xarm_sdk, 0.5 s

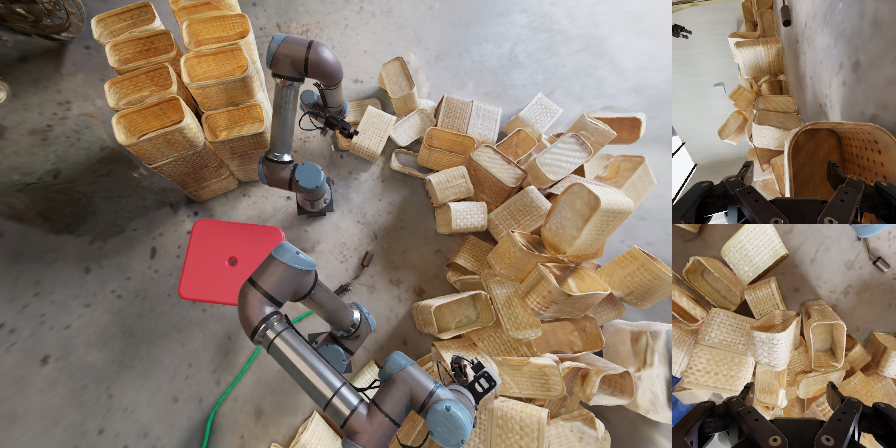R 369 -394 605, 48 -2 -88, 0 100 -2, 87. L 238 621 140, 77 -63 -9, 4 20 -98, 88. Camera 44 -158 1531, 3 25 -97, 99 -11 0
right.set_servo_cartesian([369.0, -394.0, 604.8, -178.7, 28.5, -179.2])
right.set_gripper_position(844)
left.set_servo_cartesian([238.3, 620.7, 140.1, -95.5, 10.3, -130.4])
left.set_gripper_position(850)

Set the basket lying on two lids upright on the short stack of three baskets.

left.set_servo_cartesian([238.6, 620.7, 140.1, -95.4, 10.2, -130.4])
left.set_gripper_position(345)
